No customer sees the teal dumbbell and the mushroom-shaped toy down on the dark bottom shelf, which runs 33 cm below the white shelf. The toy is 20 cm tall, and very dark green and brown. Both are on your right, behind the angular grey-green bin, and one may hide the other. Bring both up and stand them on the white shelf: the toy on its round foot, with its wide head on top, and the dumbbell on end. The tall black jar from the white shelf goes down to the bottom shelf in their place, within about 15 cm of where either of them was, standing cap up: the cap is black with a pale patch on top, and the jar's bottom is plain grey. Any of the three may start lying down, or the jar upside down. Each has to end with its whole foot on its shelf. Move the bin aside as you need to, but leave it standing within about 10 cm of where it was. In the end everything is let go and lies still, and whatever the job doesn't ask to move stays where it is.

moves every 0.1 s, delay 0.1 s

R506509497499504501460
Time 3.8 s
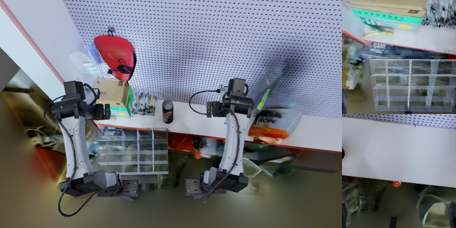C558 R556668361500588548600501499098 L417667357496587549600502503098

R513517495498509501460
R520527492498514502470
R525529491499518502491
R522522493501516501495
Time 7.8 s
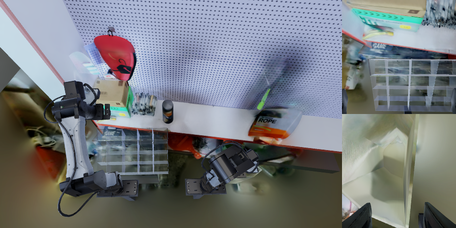C558 R599758312532594506502506400050 L417667357496587549600502503098

R502507490499506499500
R502508490499506499500
R502506492498505499500
R501504493498504499500
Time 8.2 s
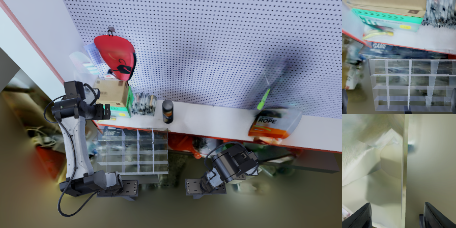C558 R600760310533594505497506400050 L417667357496587549600502503098

R502502495498503499500
R501501495499503500500
R500502495
R499502495
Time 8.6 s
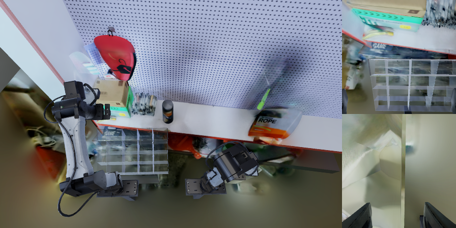C558 R600760310533594504496506400050 L417667357496587549600502503098

R499501496
R499501497
R499501498
hold
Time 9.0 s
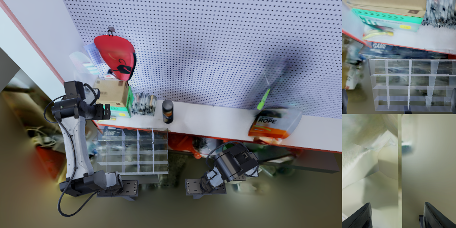C558 R600761309533594503494505400050 L417667357496587549600502503098

hold
hold
R501508500
R503515500
R505522500
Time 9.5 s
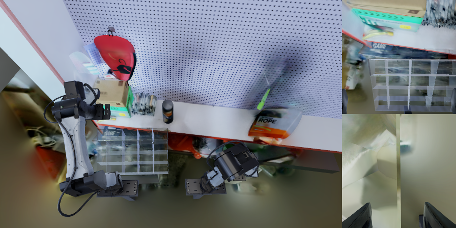C558 R600762308532595502494504400050 L417667357496587549600502503098

R509522502501501498500
R514520505502500495500
R518519507502500494500
R520518507503500494500
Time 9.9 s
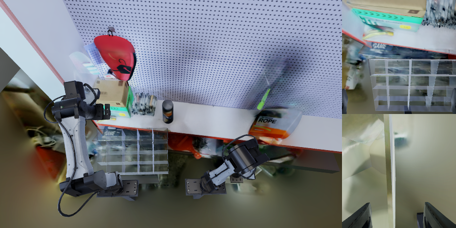C558 R599771307528596500492502400050 L417667357496587549600502503098

R522518507503500494500
R524514509503499494500
R525511510503498493500
R522509510503498494500
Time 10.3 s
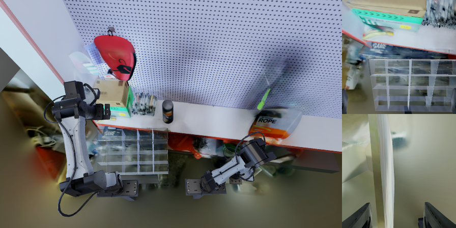C558 R601779307528596499490502400050 L417667357496587549600502503098

R518509508503498495500
R515505507502498496500
R512501507502498496500
R510499507502497497500
